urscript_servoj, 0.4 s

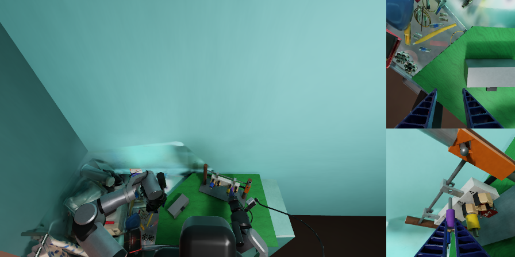R joints 2 -36 22 -143 21 53 20, 435 -193 256, 98 2 -22, -18 -48 -86, 12. L joints -80 76 -63 -114 95 88 -21, 339 215 222, 2 3 -100, 78 -63 0, 40. Camera -65 0 1267, 71 3 -71, 2 -100 -2
servoj([0.0350, -0.6293, 0.3893, -2.5005, 0.3687, 0.9300, 0.3524]) # right
rq_move(225) # right
servoj([-1.4014, 1.3209, -1.1018, -1.9908, 1.6625, 1.5331, -0.3639]) # left
rq_move(158) # left

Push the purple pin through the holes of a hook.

servoj([0.0252, -0.6300, 0.3774, -2.4864, 0.3591, 0.9214, 0.3624]) # right
rq_move(255) # right
rq_move(157) # left
